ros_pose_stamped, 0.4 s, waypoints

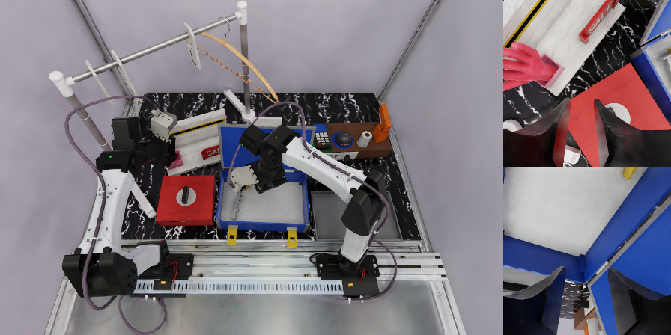R 244 -56 161, 5 11 -99, 89 45 10, 46. L 299 268 222, 66 -39 -64, -52 -85 -2, 25. Camera -171 12 947, 50 0 -86, 0 -100 0
right_pose: {position: {x: 0.2444, y: -0.0564, z: 0.1610}, orientation: {x: -0.522, y: -0.851, z: -0.061, w: 0.006}}
right_gripper: {position: 0.0463}
left_pose: {position: {x: 0.2992, y: 0.2680, z: 0.2216}, orientation: {x: 0.872, y: -0.248, z: 0.409, w: 0.104}}
left_gripper: {position: 0.0251}

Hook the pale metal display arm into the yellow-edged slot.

right_pose: {position: {x: 0.2439, y: -0.0088, z: 0.1335}, orientation: {x: -0.335, y: -0.940, z: -0.038, w: 0.043}}
right_gripper: {position: 0.0466}
left_pose: {position: {x: 0.3001, y: 0.2687, z: 0.2235}, orientation: {x: 0.871, y: -0.249, z: 0.412, w: 0.102}}
left_gripper: {position: 0.0252}
